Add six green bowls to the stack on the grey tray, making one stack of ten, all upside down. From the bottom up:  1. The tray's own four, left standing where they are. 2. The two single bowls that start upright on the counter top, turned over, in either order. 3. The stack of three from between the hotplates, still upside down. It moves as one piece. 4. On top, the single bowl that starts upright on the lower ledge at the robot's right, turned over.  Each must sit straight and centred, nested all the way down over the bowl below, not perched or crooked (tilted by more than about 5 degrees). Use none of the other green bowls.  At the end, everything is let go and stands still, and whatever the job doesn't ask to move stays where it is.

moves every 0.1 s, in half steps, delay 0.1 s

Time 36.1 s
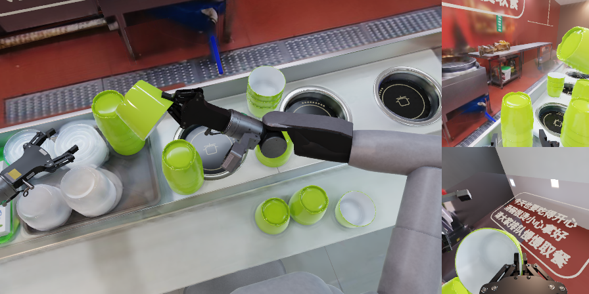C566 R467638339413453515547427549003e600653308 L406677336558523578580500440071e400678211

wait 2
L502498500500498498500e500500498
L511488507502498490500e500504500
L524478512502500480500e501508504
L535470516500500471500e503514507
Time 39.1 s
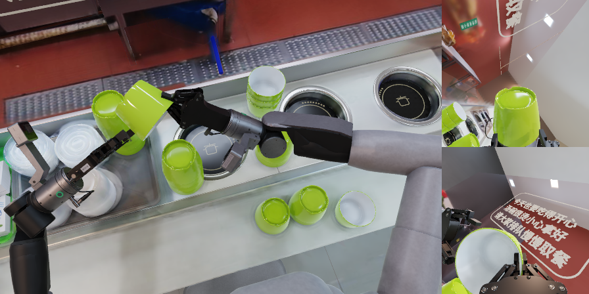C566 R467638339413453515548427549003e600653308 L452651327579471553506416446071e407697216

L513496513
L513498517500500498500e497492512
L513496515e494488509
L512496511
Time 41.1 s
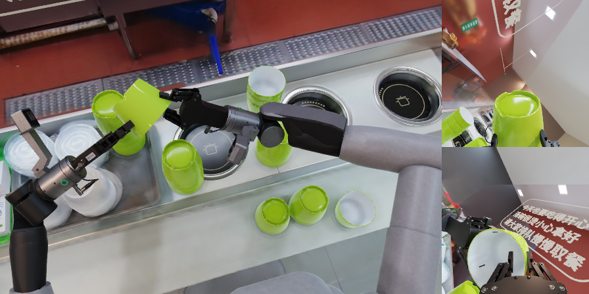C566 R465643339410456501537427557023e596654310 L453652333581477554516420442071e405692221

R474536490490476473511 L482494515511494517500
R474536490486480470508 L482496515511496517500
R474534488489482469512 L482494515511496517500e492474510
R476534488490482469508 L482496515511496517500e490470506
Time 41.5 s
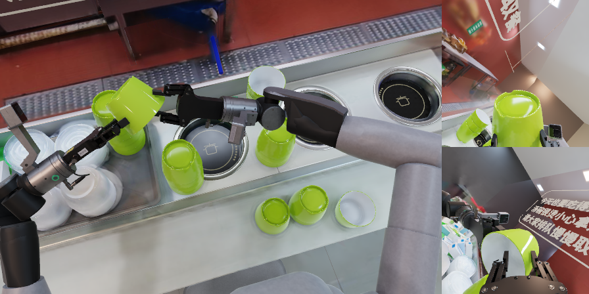C566 R462648342404473492514430570041e593650310 L447654337581485557530427438071e405690224

R474536488492484470512 L483498513512496519500
R474536490494484470508 L484498515510496519500
R475532490492482470512 L484496515510496519500
R475528490490482471508 L486496515512496519500
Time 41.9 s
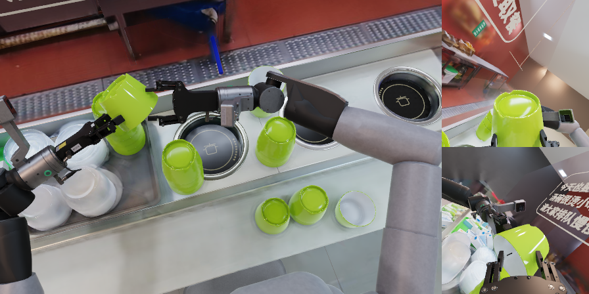C566 R459652343402488485496434575056e589647310 L443656340580494560542436436071e404686225

R475524494489484477512 L487496513513496517500
R474522498488488481508 L489498514511496517500
R473524500485490482500 L489502514510496519500
R473522502483490484500 L489502514510496519500e497480505
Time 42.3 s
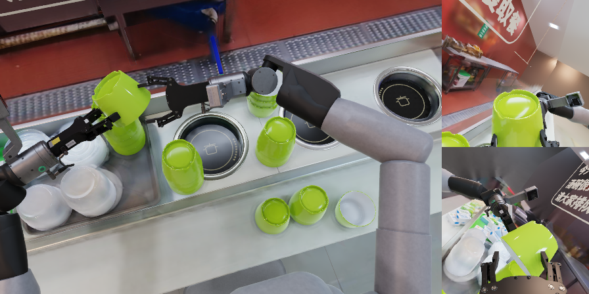C566 R455655346403502477480444581071e581647312 L438658344577502564556449435071e403683227

R473522502483490486500 L489502514511496517500
R473522502482490488500 L489502514510498519500
R471522500481496492500 L491502512508498518500
R469520501480502496500 L493502513509498516500
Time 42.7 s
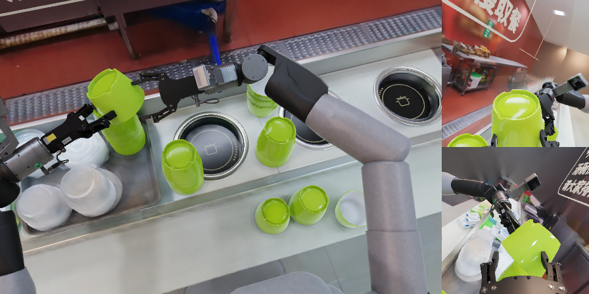C566 R450658349404505474474457586071e573650312 L433660348573509568565461435071e403680227

R469522499480504498500 L495502511511498515500
R469522499480504498500 L495502511509498514500
R472522498480502496500 L495502511509500516500
R472520496482500496500 L495500511509500514500
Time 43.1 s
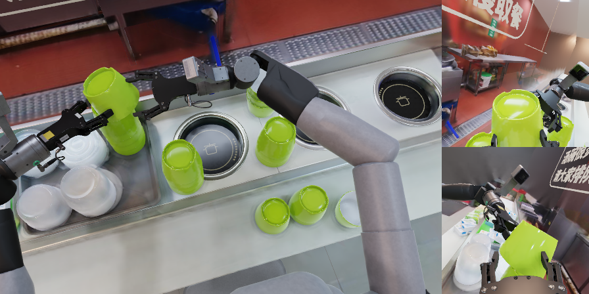C566 R446660352402503479479470593071e569653313 L430663351569515571572473436071e402679228

R479516491488498497500 L505496507507502508500
R480518489490502498500 L507498504507502508500
R475518490488506499500 L505498505506500510500
R478518487486506499500 L507498504507502508500
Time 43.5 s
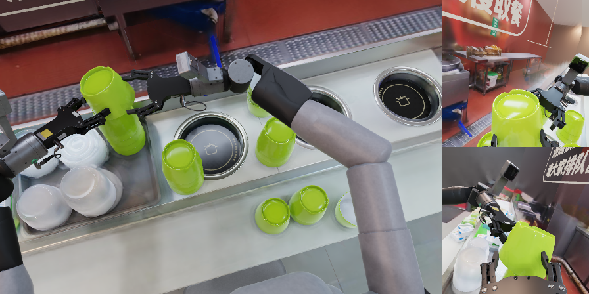C566 R443661355402501483483476596071e567654313 L427664352566517573575480437071e402679229

R481516485488504497500 L509498504507502508500
R481516485490504498500 L509498504507502508500
R481514485490504498500 L509496504507504508500
R483514484490502498500 L512496503505504505500
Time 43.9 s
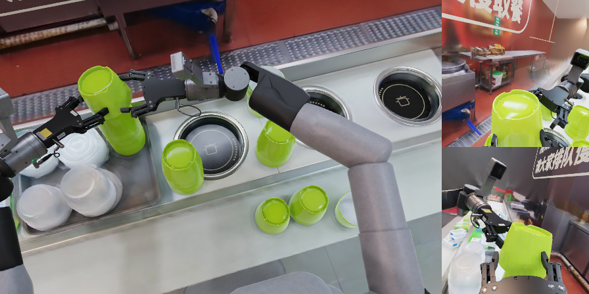C566 R440662356400499490491484598071e568655313 L425666354563520575577486438071e402678229

R483514484492500498500 L514496503505504505500
R483514484492500498500 L514496503505504505500
R484512482492500498500 L514496503503504503500
R484512482492500498500 L514496503503504503500
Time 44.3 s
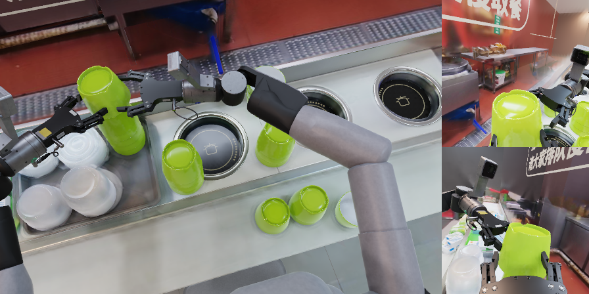C566 R438663357400499495495489599071e568655313 L424667355562521576578491439071e402678229

R484512482494500499500 L514496501503504503500
R484512480495498497500 L516496502503504503500
R486510479495496497500 L516494502503504503500
R486508479496496499500 L516494502503504503500
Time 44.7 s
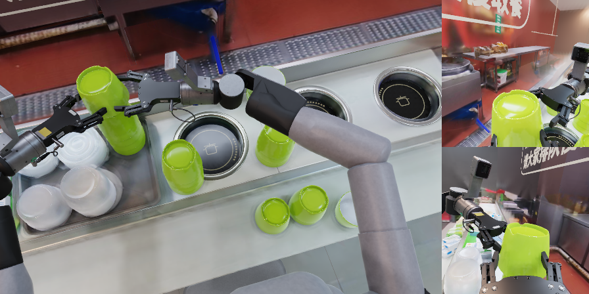C566 R437664358400499498498493600071e568655313 L423667355560522576579493439071e402678229

R486508480496498499500 L516494502503504503500
R484510480 L516496502503504503500
R484510478497496497500 L516496502503504503500
R484510480495498497500 L516496502503504503500
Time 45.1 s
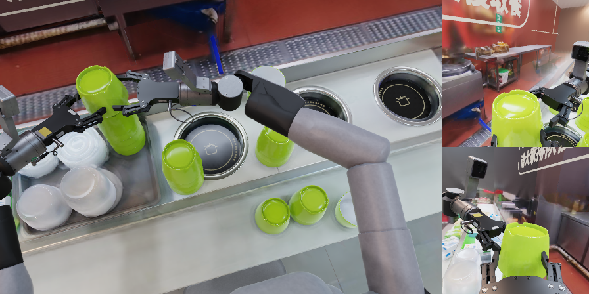C566 R436664359400499500500495600071e568655313 L423668356559523577580496440071e402678229

R484508478 L516494502504504501500
R484506478496496499500 L516494500504504501500
R484508478496498499500 L516496500503504503500
R484508478496498499500 L516496500503504503500
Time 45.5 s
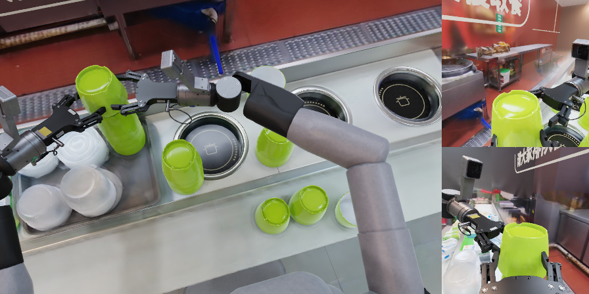C566 R435665360400499503503498600071e567655313 L422668356558523578580498441071e402678229

R484508478494496499500 L516496500503504503500
R487508477497496497500 L518496500503506503500
R487508477498494498500 L518496500502506500500
R489506475500494498500 L521494498502506498500
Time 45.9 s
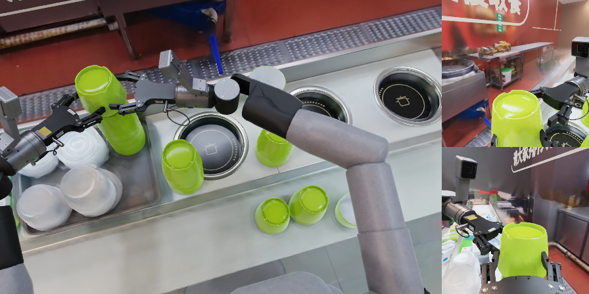C566 R434665360400499505505500600071e567655313 L421668357558524578581500441071e402678229

R489506475500494498500 L521494498
R489506475498494498500 L521494498
R489506475498492500500 L521492498
R489504475500492500500 L521492498
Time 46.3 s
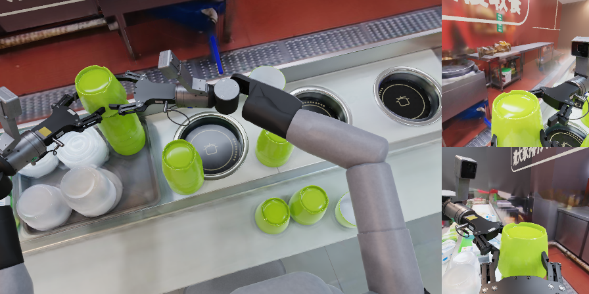C566 R434665360400499505505500600071e567655313 L421669357558523578581500441071e402678229

R489506475500494498500 L521492498
R489506475 L521492498
R489506475500494498500 L521492498
R489506475500494500500 L521492498
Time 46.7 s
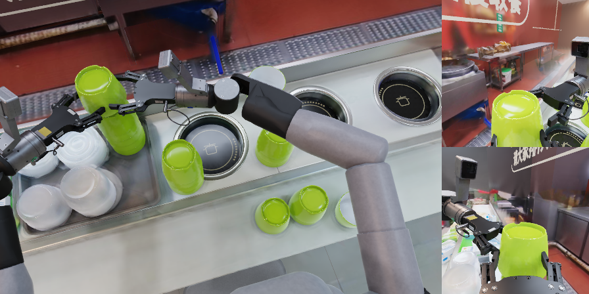C566 R434665360400499505505500600071e567656313 L421669357557523578581500441071e402678229

R489506475498494500500 L521492498
R489506475498494498500 L521494498
R489506475498494498500 L521494498
R491506475500494498500 L521492498502506498500
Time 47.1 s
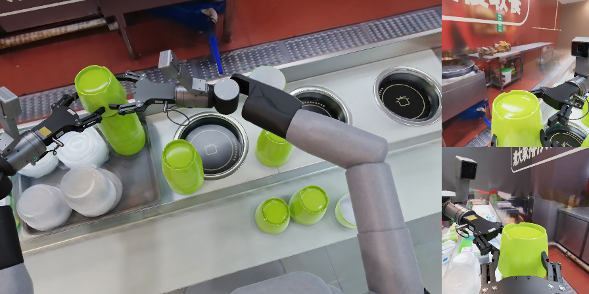C566 R434665360400499505505500600071e567656313 L421669357557523578581500441071e402678229

R491506475500492498500 L521492498502506498500
R491506475500492498500 L521492498
R489506475500494498500 L521494498
R489506475 L521494498
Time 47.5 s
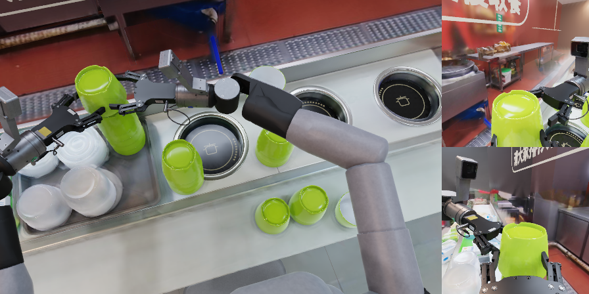C566 R434665360400499504504500600071e567656313 L421669357558523578581500441071e402678229

R489506475498494500500 L521492498
R489506475498494500500 L521492498
R489506475500494498500 L521492498
R489506475500494498500 L521492498
R489506475500494498500 L521492498
R492514474498492500500 L521502497502506500500
R492524474498492500500 L523510497503506503500
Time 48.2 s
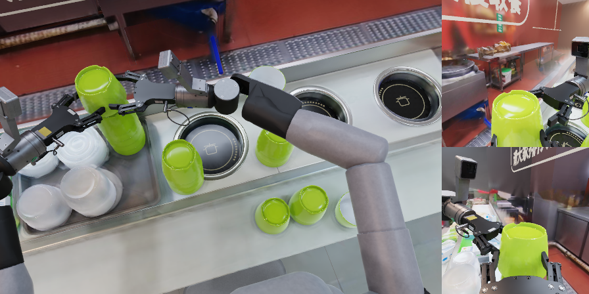C566 R434665360400499505505500600071e567656313 L421669357558523578581500441071e402678229

R494532474498494498500 L523518497505506503500
R494534474500494498500 L525520497505506503500
R492536474500494498500 L523520497
R492536474498494498500 L523522497
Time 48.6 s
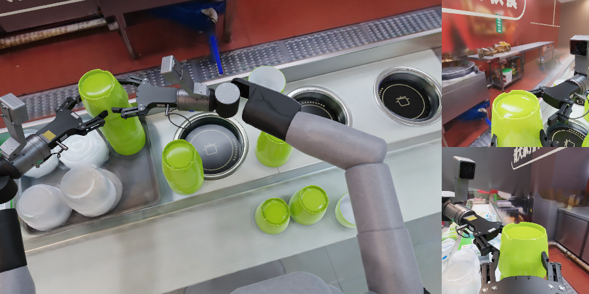C566 R435670360400499505505499600071e567658313 L422673357557523579580503441071e402680227

R489536475498494498500 L521522497
R489538475498492498500 L521522497
R489538475498492498500 L521524498
R489536475500494498500 L521522498
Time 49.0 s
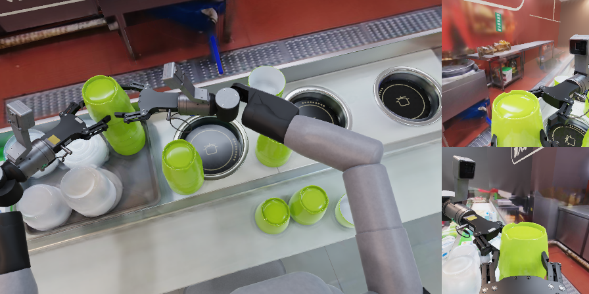C566 R435676360400499504504500600071e567661313 L422679357557523579580504441071e403681226

R489536475500494498500 L521522497
R489536475498494498500 L521524498
R489532475498494498500 L521518498
R489526475498494500500 L521512498
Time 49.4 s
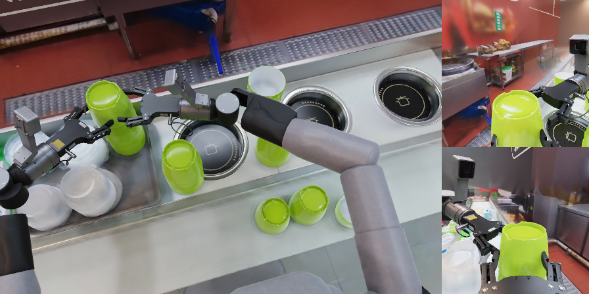C566 R435681359400499505505500600071e566663313 L422684356557523579580504441071e403682226

R491518484498494500500 L515504499
R496512491500494498500 L508500500
R501510494498494498500 L500500498
R508508500 L495502495
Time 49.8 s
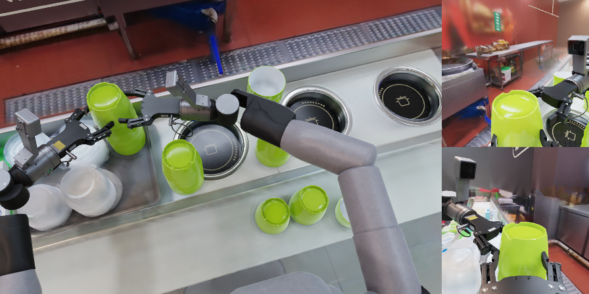C566 R435682360400499503503500600071e566664313 L422685356559522578579504439071e403683226

R516504502 L486500491
R524498503 L478500487
R539480499507500497500 L478484469499502496500
R551466491513500497500 L482468453500506492500
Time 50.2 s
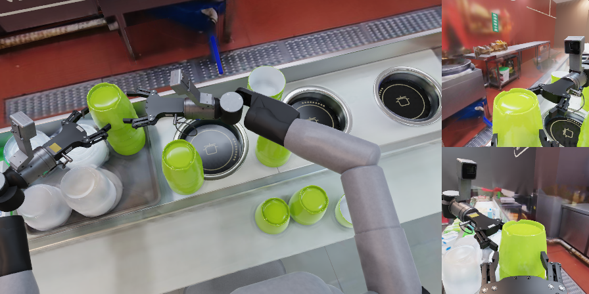C566 R439681359400500501501499600070e571662313 L420684353561521576578502437071e402682223

R569450485524500495491 L498452436501506494500
R579444477532498493491 L515446425501504496500
R581436469536498494489 L540444431
R580436464537500492493 L558448443
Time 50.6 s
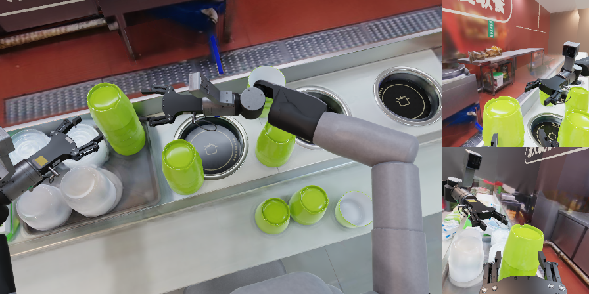C566 R452672355400504501500481598061e584653312 L421674341564518575576499435071e400678214

R575436457537500492491 L575448466
R572436453538498494494 L582448483
R569438448536498494492 L587442497
R567436447536500494494 L585436505
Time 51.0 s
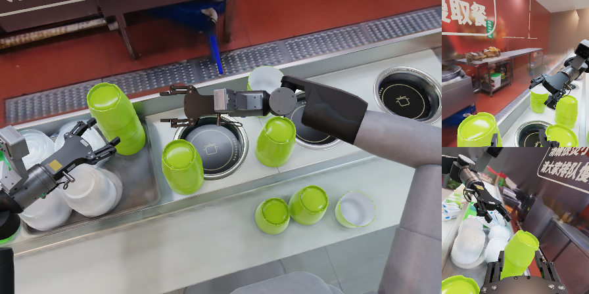C566 R468659344400509502497452588049e603642304 L438662335563519575577499436071e399674209

R567436447537500492491 L587434507
R567436447537500492494 L587434507
R567436445538498494491 L587434507
R567436445536498494494 L589434505
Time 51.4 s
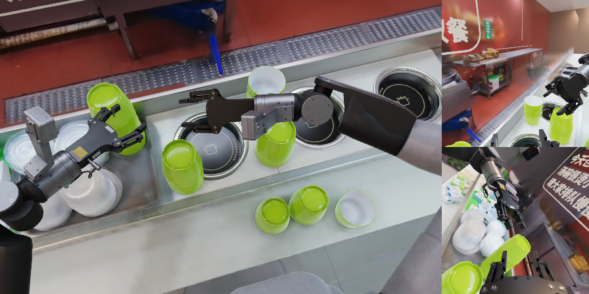C566 R481647333401514504493430571039e616637295 L455650338563520575577499436071e400675216

R541462470521500497500 L555458502
R514482491506500501500 L521482498
hold
hold
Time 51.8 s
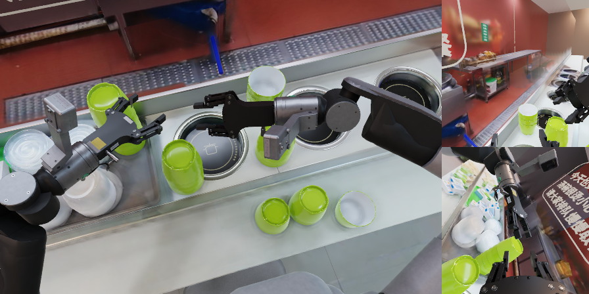C566 R486642330401515505492424565036e623636289 L462645338564519574576500435071e401676223

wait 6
R501500504502502500500e500500500
R505500522506504501500e502502500
R511502543511508505500e502508502
R520504566515514507500e503512503
R527510580517516508500e505516503
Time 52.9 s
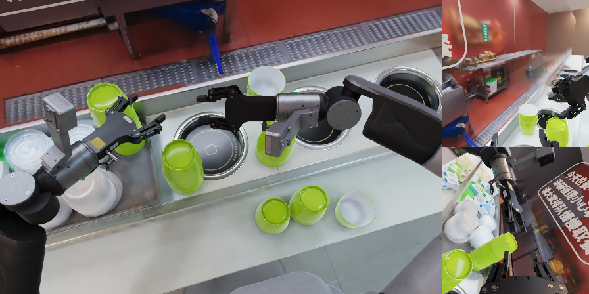C566 R488642335401512510496420560036e623637289 L462645338564519574576500435071e401676223

R537512592521518509500e505520505
R546520598525518508500e505524505
R554530598527518506500e507526506
R561540594527516506500e507528504
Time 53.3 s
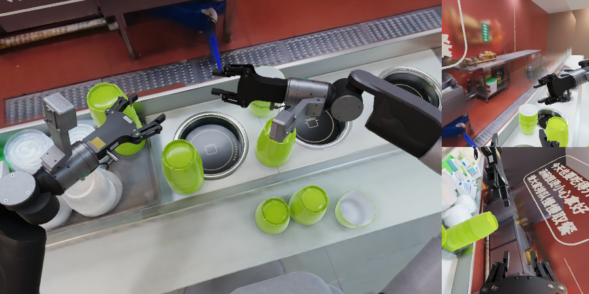C566 R497645356403502525509409540036e624642290 L462645338564519574576500435071e401676223

R567552585526514502500e507528504
R571566575527512498500e510530502
R574576562526508495500e510530500
R577590548522504493500e510530500
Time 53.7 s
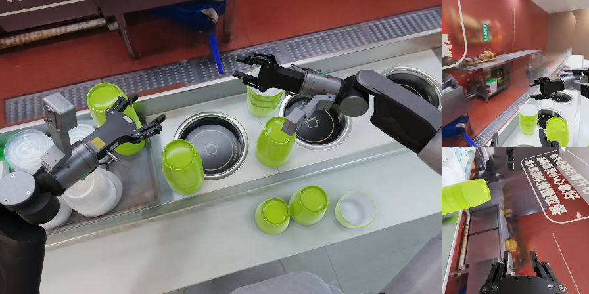C566 R511656370405496531510402518036e626648291 L462645338564519574576500435071e401676223

R579600534519500490500e511530498
R580610520513498489500e509528496
R578614507509496486500e509526496
R577618497504494482500e510526494
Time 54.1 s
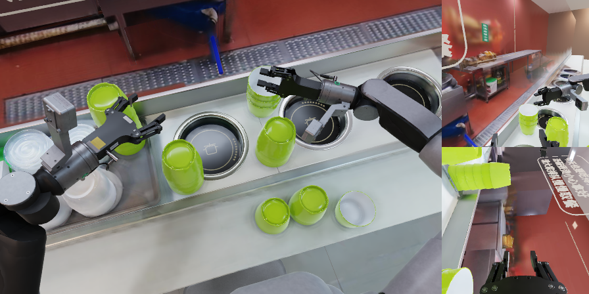C566 R526677373404500528501400506036e628653290 L462645338564519574576500435071e401676223

R576616488500492484500e510526494
R576612480497492485500e508522493
R573604475493492484500e508520493
R565592474491492486500e508516493
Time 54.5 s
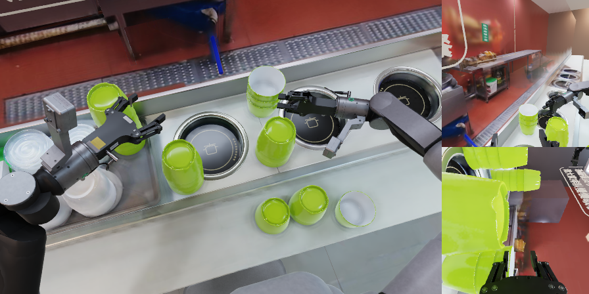C566 R541699369403512520489401506036e630657289 L462645338564519574576500435071e401676223

R559576476492494488500e505514495
R548564478492496490500e505510495
R536546484493498492500e503508497
R521528490495498495500e502506498
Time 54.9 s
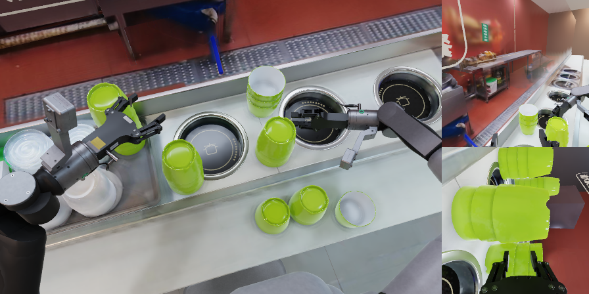C566 R551712364403521516481402510036e631660288 L462645338564519574576500435071e401676223

R509510498e500504500
hold
hold
hold
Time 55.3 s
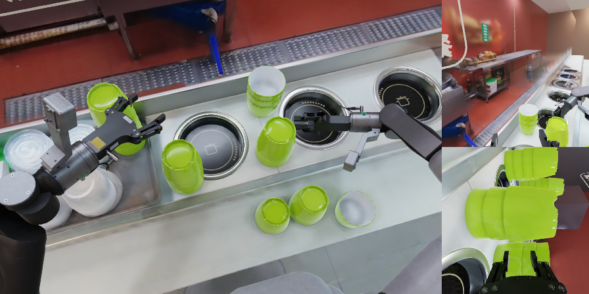C566 R552713364403522515480403511036e631660288 L462645338564519574576500435071e401677223

hold
L516530510497500503500e504510511
L564604533492500508500e517544533
L633680538489504512500e537586553
L687706515490508506500e560620554
L701674481497508497500e575630539
